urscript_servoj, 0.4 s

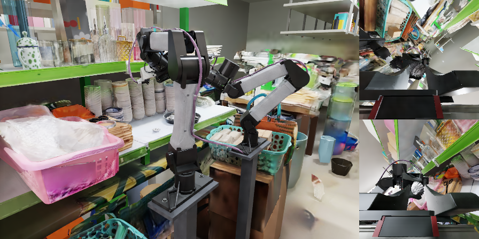R joints 29 47 20 56 -2 53, 255 -50 349, 75 46 47, 64 -34 -69, 43. L joints -23 82 85 -46 48 -91, 258 -44 341, 16 -87 -46, 65 -26 71, 43. Camera -403 723 434, 62 -72 -29, -76 -65 0
servoj([0.4991, 0.8254, 0.3437, 0.9777, -0.0404, 0.9185]) # right
rq_move(130) # right
servoj([-0.4043, 1.4397, 1.4820, -0.8001, 0.8372, -1.5961]) # left
rq_move(129) # left

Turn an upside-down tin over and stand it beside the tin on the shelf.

servoj([0.5026, 0.8289, 0.3399, 0.9848, -0.0296, 0.9127]) # right
rq_move(74) # right
servoj([-0.4029, 1.4421, 1.4819, -0.8010, 0.8446, -1.5877]) # left
rq_move(148) # left
